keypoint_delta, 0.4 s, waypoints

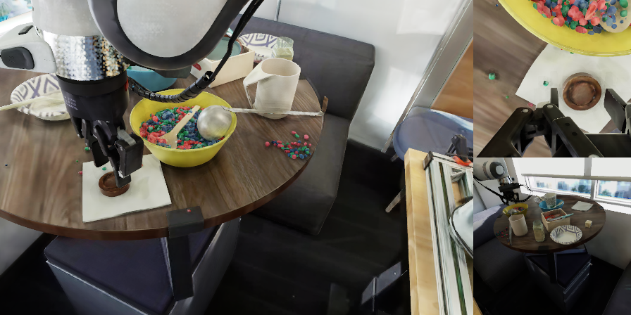R -150 347 337, -1 100 1, 75 1 -66, 50. Camera 382, 7 67 74, 100 -10 0

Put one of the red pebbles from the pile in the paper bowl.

R574416538529501520474498471
